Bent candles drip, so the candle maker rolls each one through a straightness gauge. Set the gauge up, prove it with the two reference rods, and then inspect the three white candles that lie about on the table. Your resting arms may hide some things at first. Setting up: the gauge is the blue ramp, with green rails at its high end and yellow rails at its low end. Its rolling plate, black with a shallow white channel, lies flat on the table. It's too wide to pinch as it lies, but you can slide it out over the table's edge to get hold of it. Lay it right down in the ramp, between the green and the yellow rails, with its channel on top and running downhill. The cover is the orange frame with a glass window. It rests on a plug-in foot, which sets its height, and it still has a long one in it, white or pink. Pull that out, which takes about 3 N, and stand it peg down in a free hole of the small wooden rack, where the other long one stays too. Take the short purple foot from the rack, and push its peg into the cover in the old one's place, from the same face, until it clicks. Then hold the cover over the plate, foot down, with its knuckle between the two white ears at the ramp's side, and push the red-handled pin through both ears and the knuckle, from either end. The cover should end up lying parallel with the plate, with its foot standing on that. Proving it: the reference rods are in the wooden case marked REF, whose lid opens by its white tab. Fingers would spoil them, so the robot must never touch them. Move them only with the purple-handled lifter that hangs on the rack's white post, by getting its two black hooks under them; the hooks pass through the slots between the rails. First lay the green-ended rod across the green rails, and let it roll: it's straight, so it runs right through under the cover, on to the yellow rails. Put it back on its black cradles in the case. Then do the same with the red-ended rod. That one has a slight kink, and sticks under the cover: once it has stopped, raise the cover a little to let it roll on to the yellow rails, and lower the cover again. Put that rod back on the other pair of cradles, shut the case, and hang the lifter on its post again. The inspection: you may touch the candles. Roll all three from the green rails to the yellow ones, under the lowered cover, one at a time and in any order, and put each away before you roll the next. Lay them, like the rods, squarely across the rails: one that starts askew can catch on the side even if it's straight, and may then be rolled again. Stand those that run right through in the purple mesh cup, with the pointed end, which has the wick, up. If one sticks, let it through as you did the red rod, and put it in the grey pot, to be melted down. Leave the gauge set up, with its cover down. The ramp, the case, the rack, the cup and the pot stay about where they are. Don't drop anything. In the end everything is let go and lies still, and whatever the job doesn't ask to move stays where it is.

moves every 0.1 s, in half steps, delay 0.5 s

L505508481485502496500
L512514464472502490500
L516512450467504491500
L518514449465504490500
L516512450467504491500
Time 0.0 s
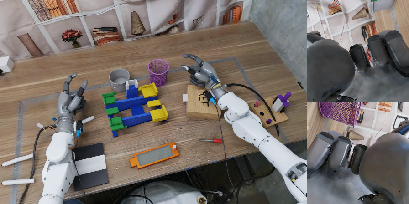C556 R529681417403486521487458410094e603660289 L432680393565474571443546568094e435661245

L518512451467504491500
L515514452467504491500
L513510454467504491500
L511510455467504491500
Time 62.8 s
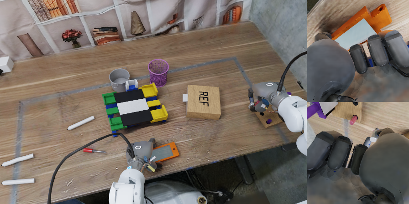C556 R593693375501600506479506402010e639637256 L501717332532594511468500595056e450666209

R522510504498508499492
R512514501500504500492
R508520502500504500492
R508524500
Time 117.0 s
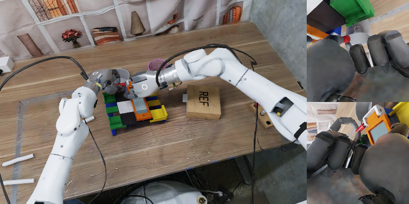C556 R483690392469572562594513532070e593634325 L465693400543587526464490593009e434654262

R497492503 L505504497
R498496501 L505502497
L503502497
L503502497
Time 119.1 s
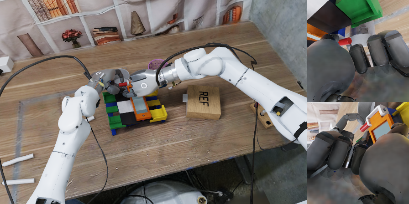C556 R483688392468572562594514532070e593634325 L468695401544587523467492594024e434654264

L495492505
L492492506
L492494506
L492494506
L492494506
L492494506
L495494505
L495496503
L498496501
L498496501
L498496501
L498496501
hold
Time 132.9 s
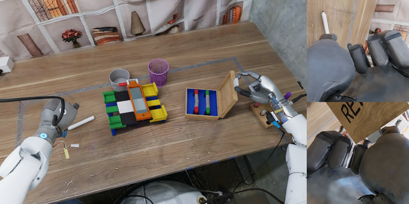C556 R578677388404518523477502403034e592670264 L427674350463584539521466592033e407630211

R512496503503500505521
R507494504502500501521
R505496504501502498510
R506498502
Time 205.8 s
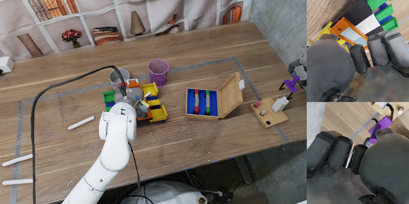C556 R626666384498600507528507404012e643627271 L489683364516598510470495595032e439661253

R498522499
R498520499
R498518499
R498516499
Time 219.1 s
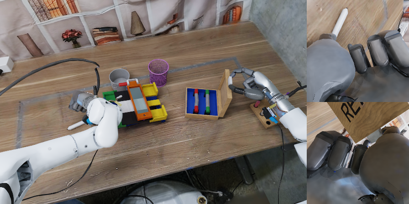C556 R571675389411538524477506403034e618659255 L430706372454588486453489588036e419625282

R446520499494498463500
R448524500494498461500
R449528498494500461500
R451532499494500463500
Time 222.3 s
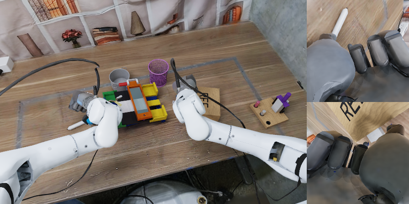C556 R532707392534594510494513401054e595653307 L430706372454588486453489588036e419625282

hold
hold
hold
L502516499500502500500
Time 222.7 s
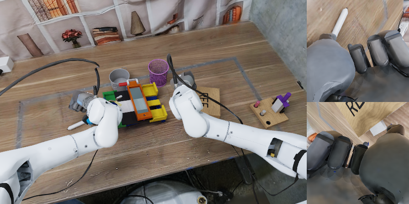C556 R530702392535593510494513401054e594652309 L430706372454588486453489588036e419625282

L502530499
L502538492498502501500
L502532492
L500526494498502499500
L498522493
L495518495
L493518494
L495520495
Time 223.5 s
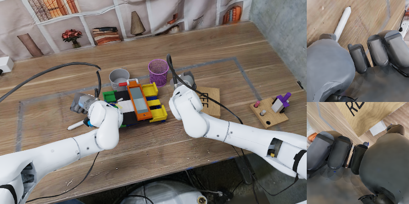C556 R530701392535593510495513401054e594652309 L430710372453587487455489588036e421627281

L497518495
L499510496500500500463
L501506496500500500463
L501504498500500500495
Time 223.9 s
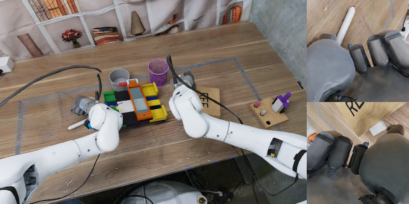C556 R530701392535593510495513401054e594652309 L430713372453588487456489589036e421629281

L501504496
L501502496
L501502496
L501504496
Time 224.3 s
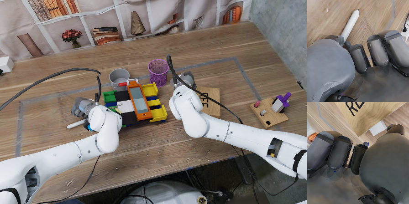C556 R530701392535593510495513401054e594652309 L429716371453588487455489589004e422630280

L501504496
L501504496
L501504496
L501504496
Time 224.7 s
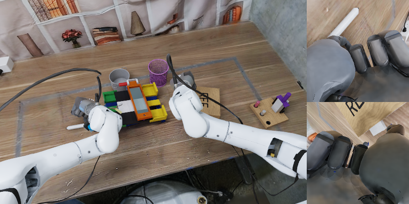C556 R530701392535593510495513401054e594652309 L429716371453588488456489589000e422630280

L501502498
hold
hold
hold
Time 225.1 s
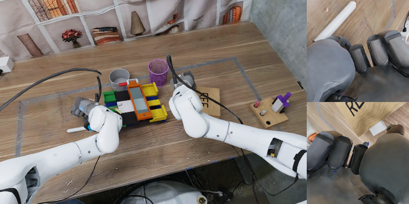C556 R530701392535593510495513401054e594652309 L429716371453588488456489589000e422630280

hold
hold
hold
hold
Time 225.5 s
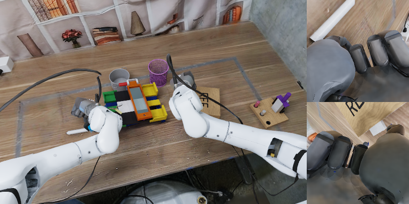C556 R530701392535593510495513401054e594652309 L429716371453588487455489589000e422630280

hold
hold
R496472499 L501476498500502500514
R492446498 L501452498500502500509
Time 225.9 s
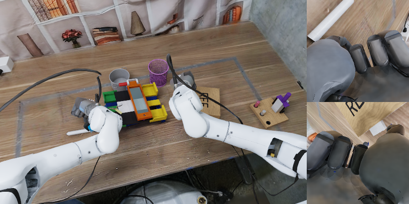C556 R530701392535593510495513401054e593652308 L429716371453588487455489589000e422630280

R495468495496504505500 L497430497498506499514
R511508489492506506500 L499422489496512499510
R511510497e488514476 L496438491496510499505
Re482514476 L501456482495516496515
R501504498 L507468469493522496515
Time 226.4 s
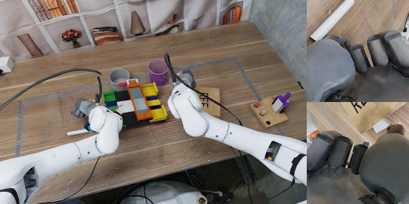C556 R529699392537592512496514401054e592654306 L430715370453588487456490589004e421630280

L500476477496514499507
L497498487498510499509
Re481512478 L501516488498510499509
Re476514475 L500522485496506499500
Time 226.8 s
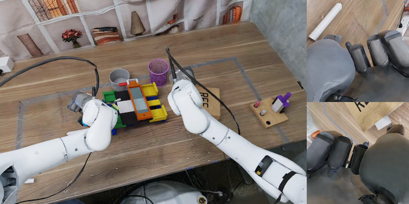C556 R529694392536593511495513401054e584662296 L431702367454588487463494593020e413621277

R499506496 L502522486496506499500
R502504499 L501516490
L499516489498504499500
Re481508480 L500514492498506499500
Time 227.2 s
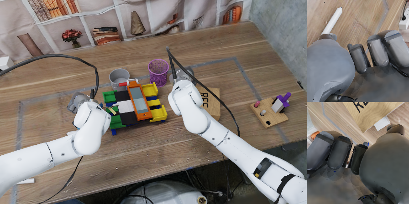C556 R529694392536593510495513401054e583663294 L432700364454588490473497596036e408617272

Re476510475 L500514492
R501506496 L500512492498504499500
R502502499 L500508494
L497502497
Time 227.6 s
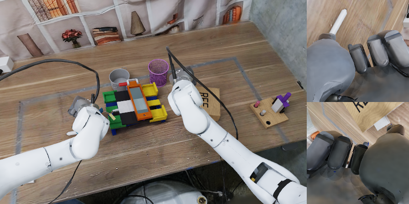C556 R529695392535593510495513401054e580665291 L433704361454588490477499597038e407618270

hold
hold
hold
L498518499500500500495
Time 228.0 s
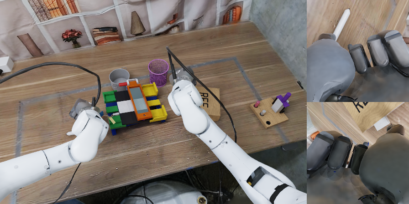C556 R529695391535593510495513401054e577666288 L433706360454588491480500598038e407618269

L498532499500500500495
L497536495
L499528496
L498522499
L498520499
L496518499
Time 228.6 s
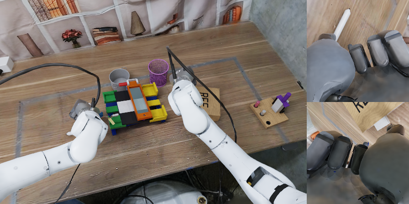C556 R529695392535593510495513401054e577666288 L433708360454588491481500598037e407619268

L496516499
L496516499
L496514499
L498508499500498500466
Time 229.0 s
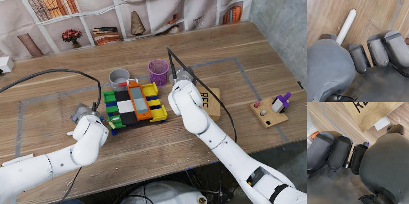C556 R529695392535593510495513401054e577666288 L432713360454588491481500598036e408621268

L500504500500498500466
L500502500500500500491
L498500499500500500491
L498500499500500500491
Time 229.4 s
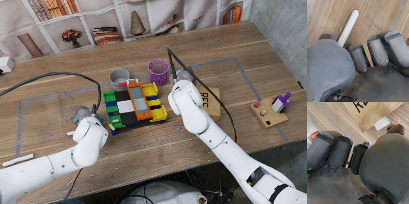C556 R529695392535593510495513401054e577666288 L432716360454588491481500598036e408622268

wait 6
R505494497504492501500 L502470501
R509486496506484500500 L502440501500502500491
R514488494505484497500 L501430511
R514486494504484499500e528506473 L506428514501514502491
R514486494506480500500e531506469 L515426513499524502491
R517490492504484499500 L513430514500522500491
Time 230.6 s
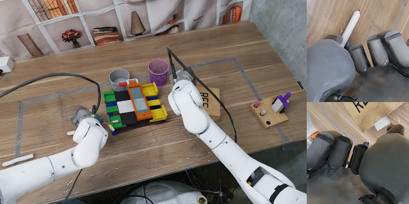C556 R528694392535593511496513401054e578666288 L432716359454588490480501598012e408622268

R519488491504484499500 L512426516501522502491
R515484492506480500500 L517422515501528502491
R518486495505484497500 L514434516502524501491
R513496497502494499500 L512432518501524502491
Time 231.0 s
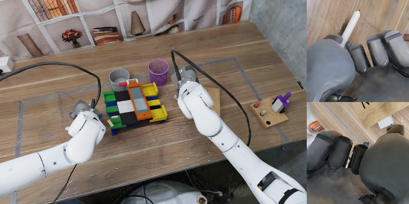C556 R530691391533592519509517402054e585667285 L434705359453588492488502599012e405616266

R506498500 L520428516499532504491
L514442516501522502491
Re490504493 L510446517501520502491
Re488504492 L521448512499532502491
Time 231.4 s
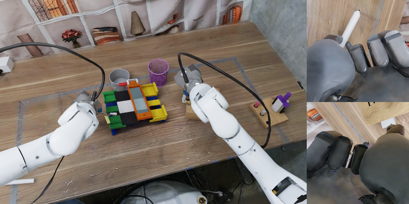C556 R532688389530592526521521404054e593667282 L437694360452588499504504600012e401608263

L521444521501536502491
L517450521499534502491
L517462519499534504491
L519468522501536504491
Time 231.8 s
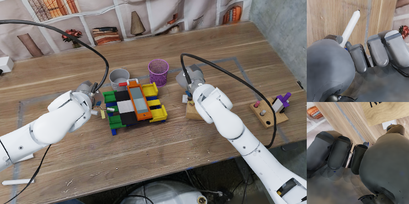C556 R533687389530591528523522405054e595666281 L442682362451587507525506597012e399601260

L523480521499536504491e507494521
L523488521499536504491e509498526
L526504518498536501491
L525516513496536501491
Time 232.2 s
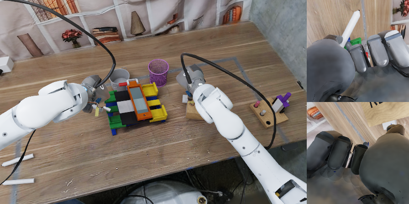C556 R533687389530591528523522405054e594667280 L447675362454587516546508588012e398596259

Re487504494 L524522517497536503491
Re488504492 L524530517497536503491
L527536514497536503491
L523536513497532503491
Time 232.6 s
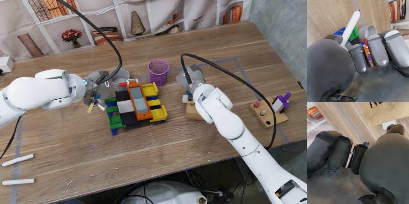C556 R533687389530591528523522405054e594667280 L453672365459587528571511570012e399593264

L517526507498520501491
L507524506498510501491
L501526504
L500526500500504500491
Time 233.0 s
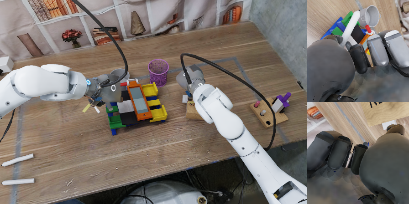C556 R533687389530591528523522405054e592667279 L458677367466587535585513550012e402593270

L502520501
Re487504494 L499516502
Re485504494 L499516504499502502491
L501516502
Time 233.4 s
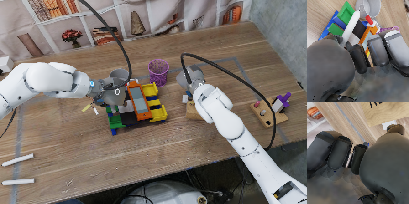C556 R533687389530591528523522405054e592667279 L461682369471587539592515535012e405595276

L501516502500504500491
L499510502
L499504504
L501500504
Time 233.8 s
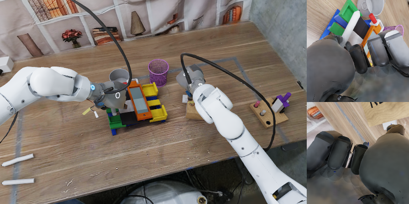C556 R533687389530591528523522405054e591668278 L461687369471587540593515534012e406596277

hold
hold
hold
hold
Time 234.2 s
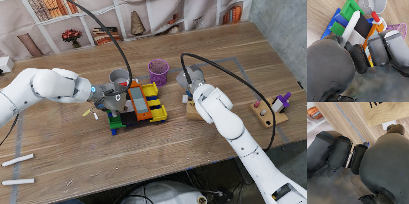C556 R533687389530591528523522405054e591668278 L461689369472587540594516532012e407597277

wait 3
L498520499
L496534499499502502491
L497530495
L501522498
L498518499
L499514498500500500519
L501506498500500500519
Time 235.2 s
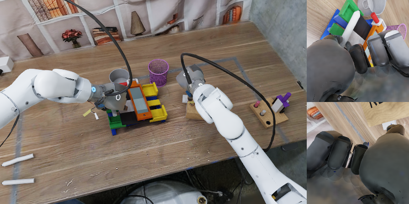C556 R533687389530591528523522405054e591668278 L461691370472587541594516531012e407598278

L501502498500500500512
hold
hold
hold
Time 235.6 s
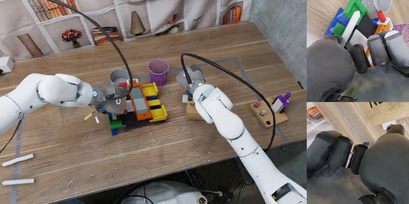C556 R533687389530591528523522405054e591668278 L461695369472587541594516531013e408600278

hold
hold
hold
L504482501
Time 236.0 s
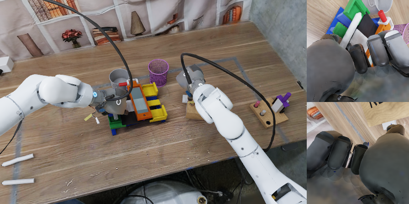C556 R533687389530591528523522405054e591668278 L461696369472587541594516531026e408600278

L511462505
L510464509
L506480510
L504496501
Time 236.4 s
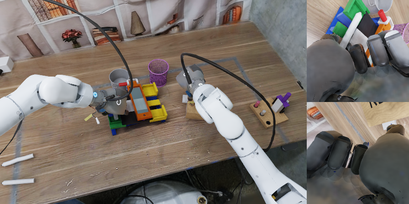C556 R533687389530591528523522405054e591668278 L461696369472587541594516531026e408600278

L504498499
L502498501
L502498501
hold
